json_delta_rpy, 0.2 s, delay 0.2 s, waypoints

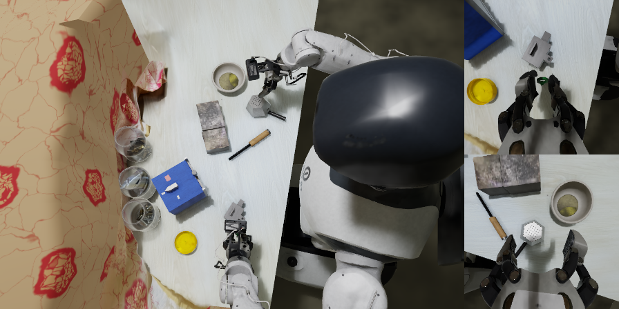R 294 -394 143, 54 20 -82, 35 -94 1, 100. L 257 149 78, 13 -64 -76, -98 -17 -2, 22. Camera 269 191 1206, 6 -27 -96, -98 -20 0

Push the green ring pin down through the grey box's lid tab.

{"right": {"rotation": {"roll": 0.5, "pitch": 0.0, "yaw": 0.7}}, "left": {"position": {"x": -6.6, "y": -20.7, "z": 3.9}, "rotation": {"roll": -12.0, "pitch": -2.0, "yaw": 11.2}, "grip": 0.00}}
